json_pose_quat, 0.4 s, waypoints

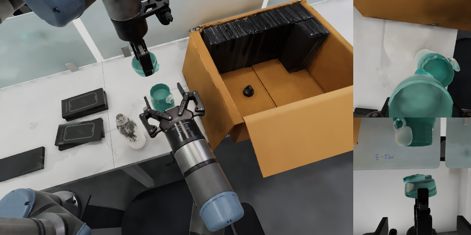R 345 123 355, 82 58 0, -58 82 0, 87. L 441 202 337, 0 0 -100, -82 -57 0, 72. Camera 71 -12 757, 45 18 -88, 20 -97 -10
{"right": {"position": [0.345, 0.123, 0.355], "rotation": [0.675, -0.215, 0.673, 0.213], "gripper": 0.087}, "left": {"position": [0.441, 0.202, 0.337], "rotation": [0.001, 0.887, -0.461, 0.000], "gripper": 0.072}}

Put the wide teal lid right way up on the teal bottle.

{"right": {"gripper": 0.088}, "left": {"position": [0.418, 0.172, 0.361], "rotation": [0.001, 0.887, -0.461, 0.001], "gripper": 0.031}}
